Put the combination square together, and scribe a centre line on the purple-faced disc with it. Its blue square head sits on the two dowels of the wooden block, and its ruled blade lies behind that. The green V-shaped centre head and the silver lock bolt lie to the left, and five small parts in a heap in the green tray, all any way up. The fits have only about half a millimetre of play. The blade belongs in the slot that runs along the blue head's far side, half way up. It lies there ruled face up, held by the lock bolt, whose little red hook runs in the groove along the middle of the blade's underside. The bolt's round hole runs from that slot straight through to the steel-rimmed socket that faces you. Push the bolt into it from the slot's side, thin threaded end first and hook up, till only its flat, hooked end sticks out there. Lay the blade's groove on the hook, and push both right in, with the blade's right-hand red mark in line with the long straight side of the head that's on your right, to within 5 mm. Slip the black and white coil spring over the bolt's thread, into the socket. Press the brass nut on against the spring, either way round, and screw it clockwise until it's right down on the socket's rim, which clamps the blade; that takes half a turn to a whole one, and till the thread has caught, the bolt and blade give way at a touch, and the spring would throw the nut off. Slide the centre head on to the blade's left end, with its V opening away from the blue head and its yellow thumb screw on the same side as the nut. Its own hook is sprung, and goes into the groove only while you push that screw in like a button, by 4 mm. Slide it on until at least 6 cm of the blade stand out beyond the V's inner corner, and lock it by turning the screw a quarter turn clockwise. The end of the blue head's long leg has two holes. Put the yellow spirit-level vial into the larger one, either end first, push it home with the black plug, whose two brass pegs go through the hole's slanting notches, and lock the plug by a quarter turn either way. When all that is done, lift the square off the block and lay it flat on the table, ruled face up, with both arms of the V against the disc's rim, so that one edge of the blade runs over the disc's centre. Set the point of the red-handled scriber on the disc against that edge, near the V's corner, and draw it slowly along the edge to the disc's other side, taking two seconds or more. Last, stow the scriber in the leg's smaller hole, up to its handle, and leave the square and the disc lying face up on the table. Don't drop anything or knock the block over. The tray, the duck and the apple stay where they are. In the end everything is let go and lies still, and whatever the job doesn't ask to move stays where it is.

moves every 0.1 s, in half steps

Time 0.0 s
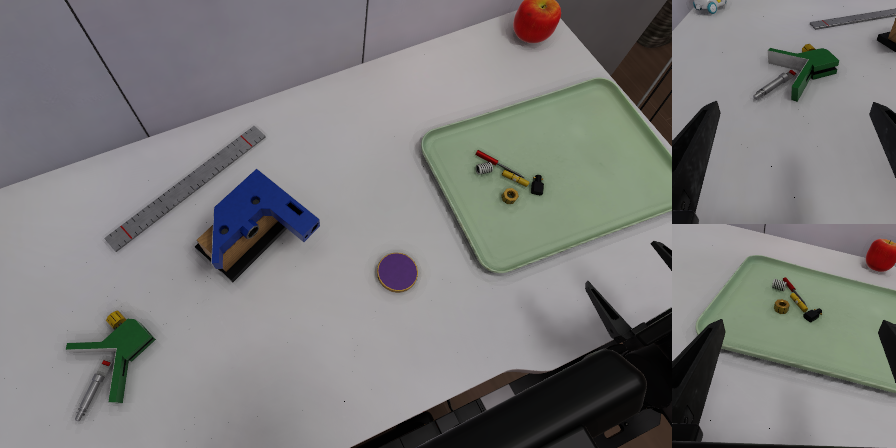C565 R588642301454505589587482546094 L438647236457512589590499544094

L500488504485502504460
L502474510469506506460
L499468517461508504460
L497470521459508503461
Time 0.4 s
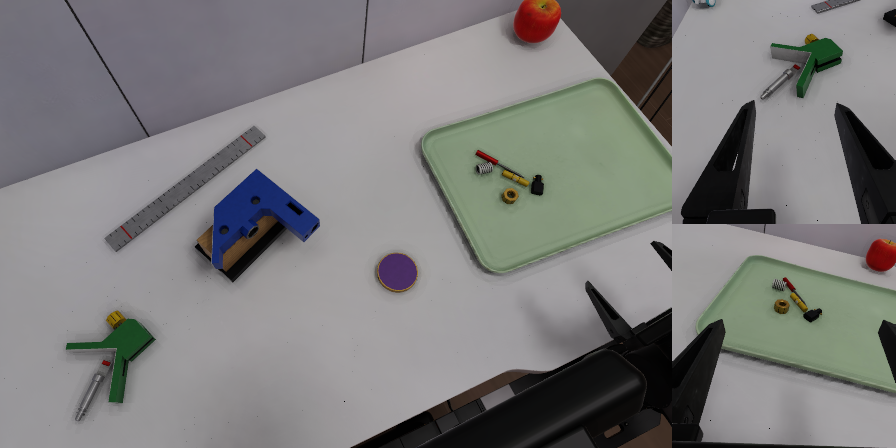C565 R588642301454505589587482546094 L437642238459527587591512539041

L495476526458510501473
L489476528459510499489
L493484534459516499500
L491486538459516499500
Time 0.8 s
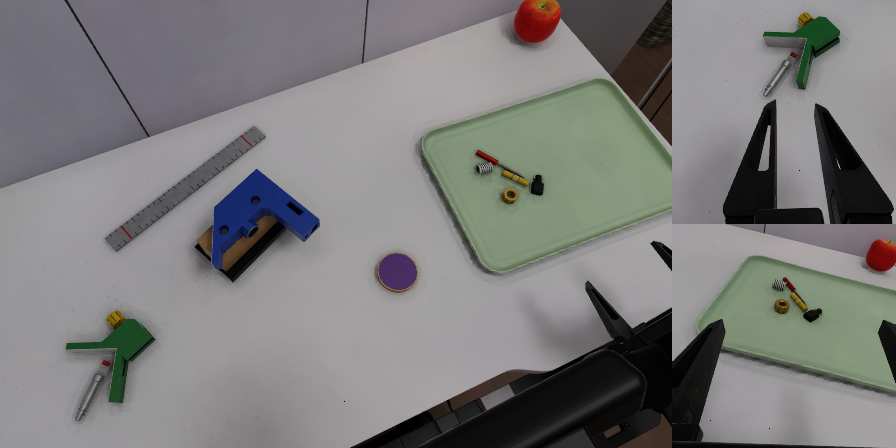C565 R588642301454505589587482546094 L436638243465549580594523526023

L483494538460514497500
L475498541460512495500
L476508544462516491500
L477514546463518490500
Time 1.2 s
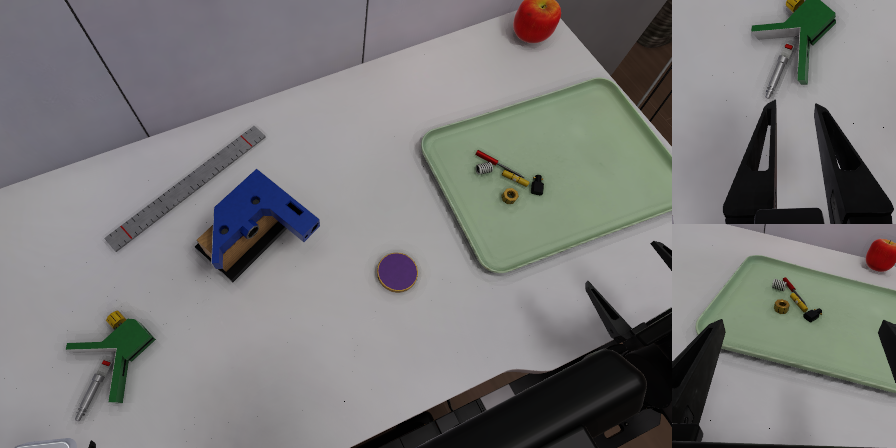C565 R588642301454505589587482546094 L432637250474568568596527509023

L469526548463516490500
L470532550464520488500
L469544549464520483500
L466552550464520482500
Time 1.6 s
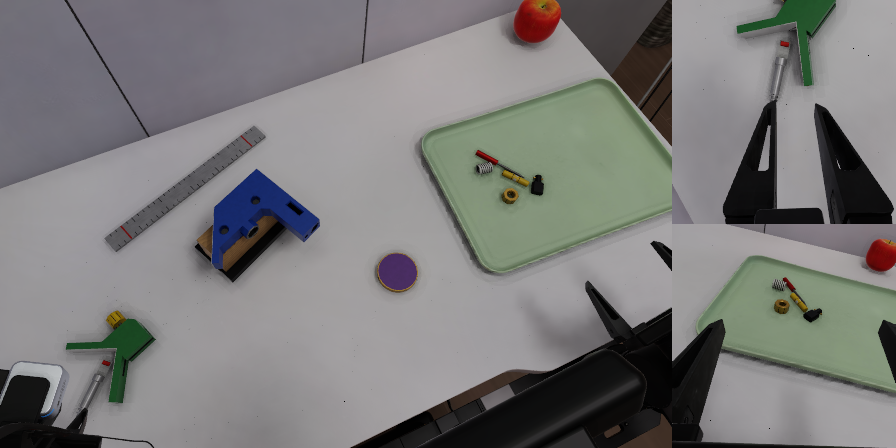C565 R588642301454505589587482546094 L427643259487584553597521490023

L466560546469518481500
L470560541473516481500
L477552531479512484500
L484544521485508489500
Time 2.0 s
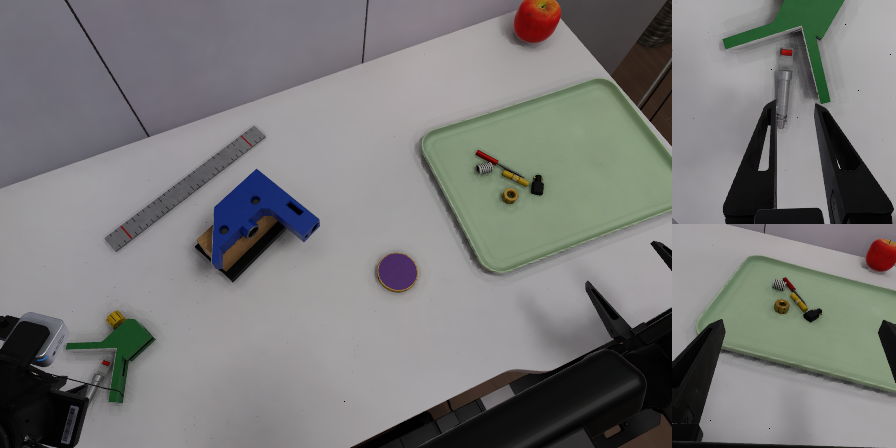C565 R588642301454505589587482546094 L421653266501592540597509477023

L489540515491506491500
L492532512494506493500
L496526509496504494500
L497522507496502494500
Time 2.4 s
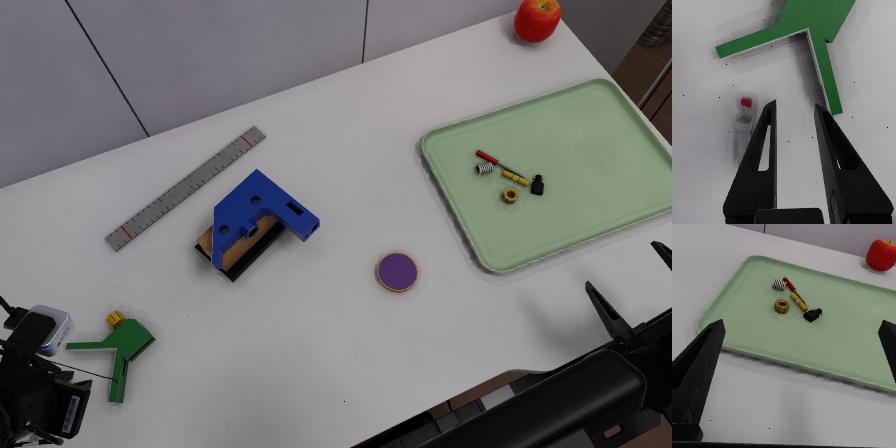C565 R588642301454505589587482546094 L420658268505593536596505474022

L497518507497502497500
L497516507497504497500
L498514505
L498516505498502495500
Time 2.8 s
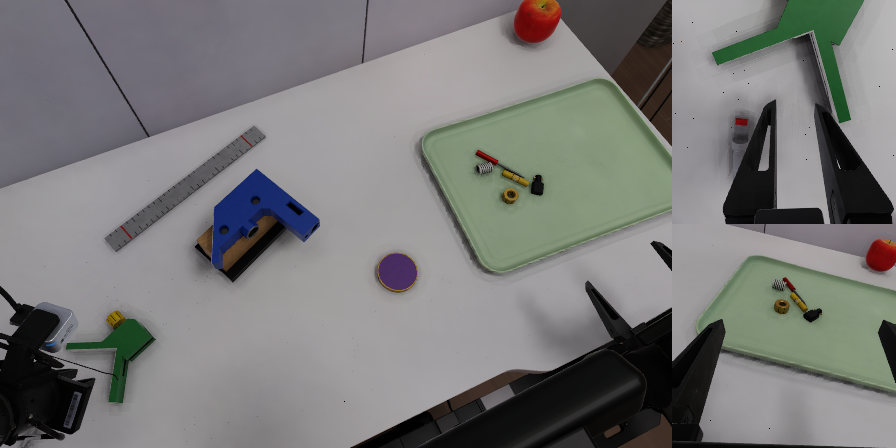C565 R588642301454505589587482546094 L419661269507594534596503472022

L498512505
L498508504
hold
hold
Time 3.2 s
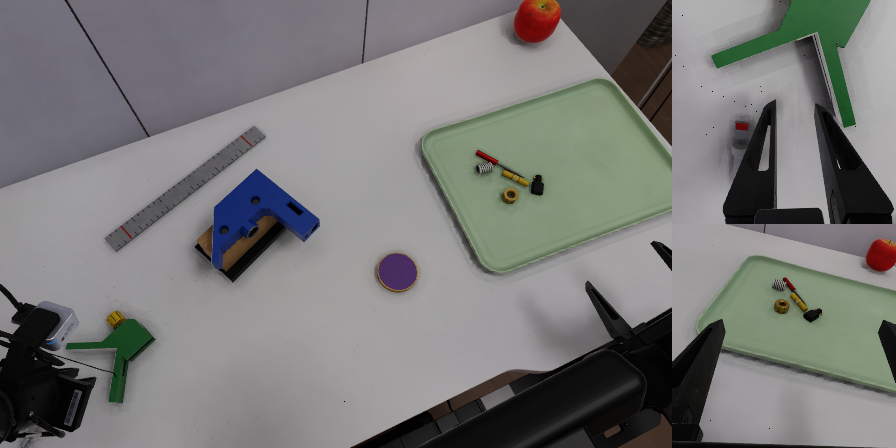C565 R588642301454505589587482546094 L419662270508594533596502471022

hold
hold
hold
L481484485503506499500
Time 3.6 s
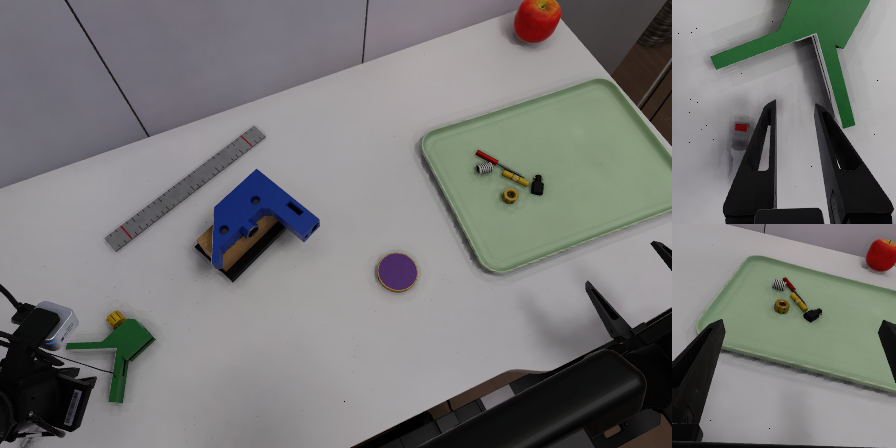C565 R588642301454505589587482546094 L419662269509594534595502470022

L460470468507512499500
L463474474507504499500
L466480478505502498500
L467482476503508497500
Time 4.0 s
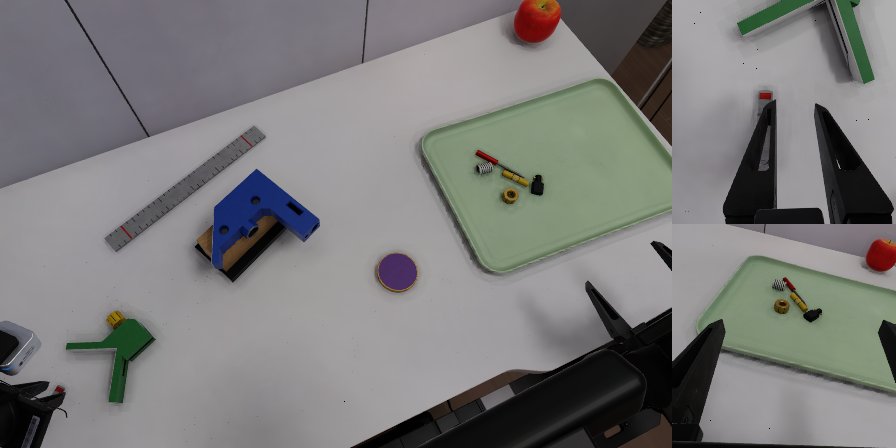C565 R588642301454505589587482546094 L412657264512592537593502463022

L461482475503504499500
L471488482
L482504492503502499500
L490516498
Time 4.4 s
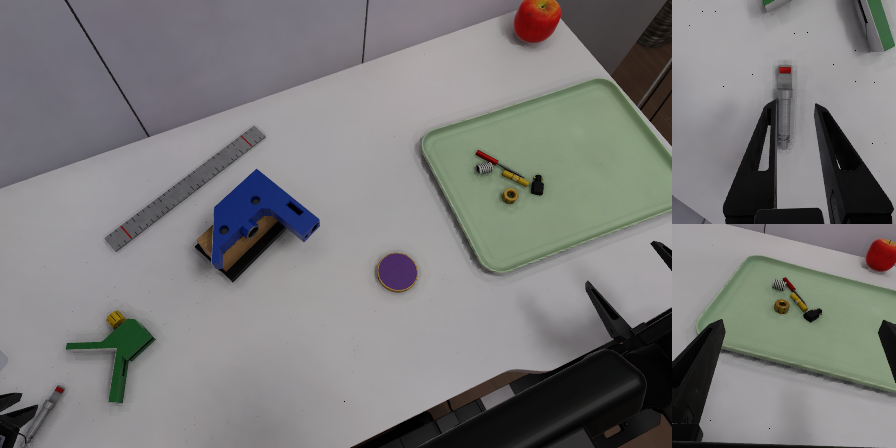C565 R588642301454505589587482546094 L406656261513591539592503461022

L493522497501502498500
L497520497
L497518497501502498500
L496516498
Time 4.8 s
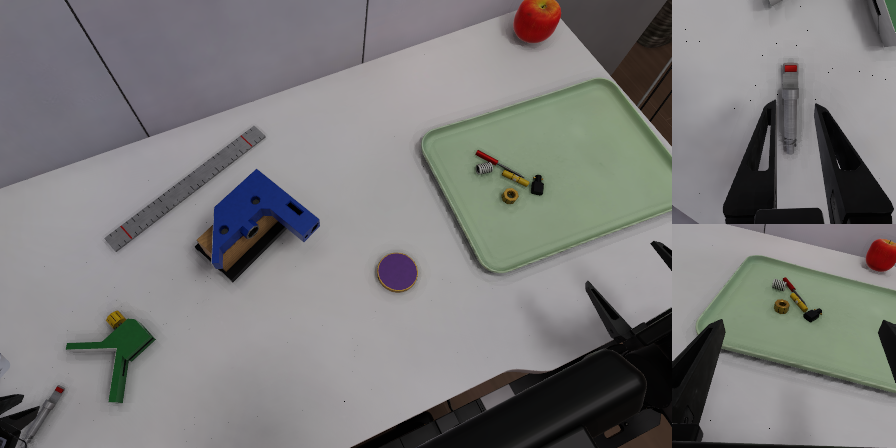C565 R588642301454505589587482546094 L405659261514591540591503460022

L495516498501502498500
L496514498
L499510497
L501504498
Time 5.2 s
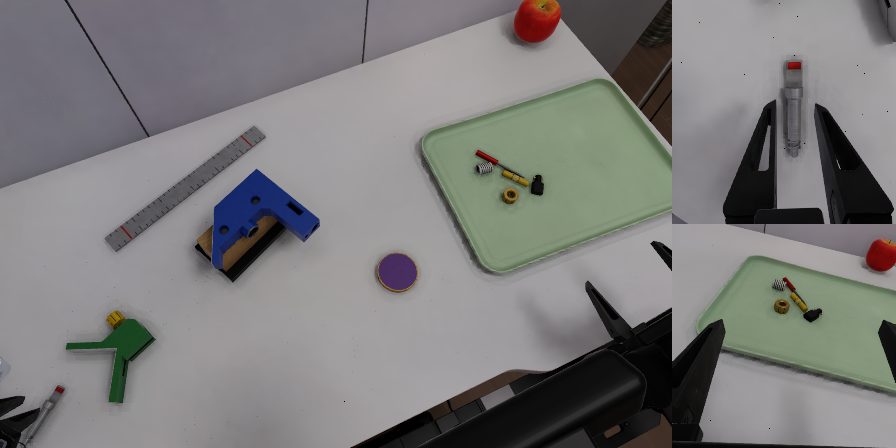C565 R588642301454505589587482546094 L404661261515590540591503459022

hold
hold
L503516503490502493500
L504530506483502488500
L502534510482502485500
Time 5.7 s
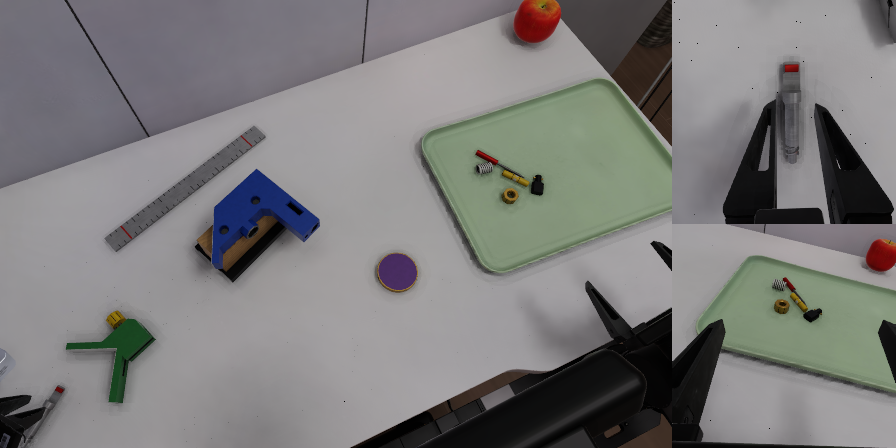C565 R588642301454505589587482546094 L405664261520592535591496458022

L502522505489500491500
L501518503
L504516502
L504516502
